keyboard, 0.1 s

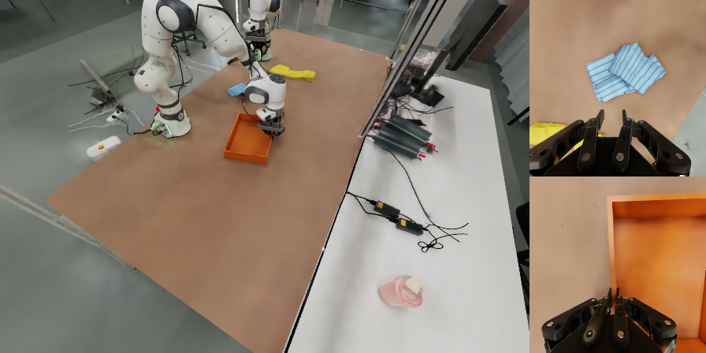R 77 830 857, 0 100 0, -98 -1 18, 10. L -13 677 1432, 0 100 0, -99 0 12, 40. Camera 877, 4 81 58, 100 -5 0

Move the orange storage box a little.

R> x9 L> x1
